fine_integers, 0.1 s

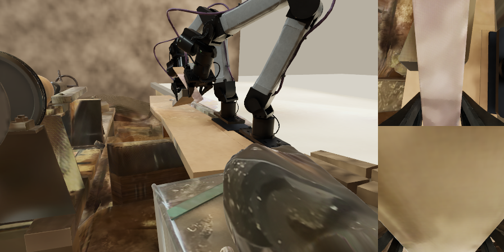R 149 -302 107, 2 45 -89, -100 8 2, 75. L 154 -87 151, 7 -56 -82, -99 -12 -1, 38. Camera 356 782 263, -19 -95 -25, -98 20 -1
14888,-30212,10745,-18711,20458,4705,7454,15435,-8723,15096,19970,-17801,6281,3754

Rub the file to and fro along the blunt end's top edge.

14821,-30052,10739,-18730,20370,4814,3408,14911,-4141,11232,20353,-18149,5863,3416
